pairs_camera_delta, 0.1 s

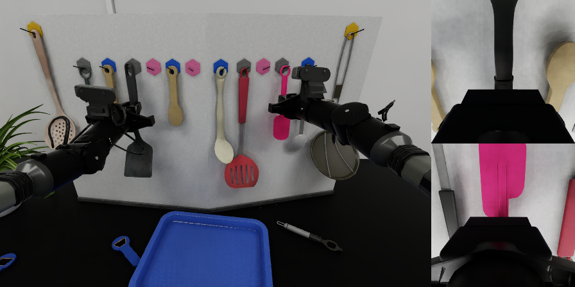R 189 -119 597, -22 -37 90, -98 9 -20, 15. L -218 -97 582, 13 -57 81, -99 -6 12, 20. Camera 549, 0 -90 -43

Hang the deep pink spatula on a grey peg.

R: position x=+2 y=+2 z=-4 grip=+14 | L: position x=+0 y=+1 z=+8 rotation rx=+0.1 ry=-0.1 rz=-0.2 grip=-20
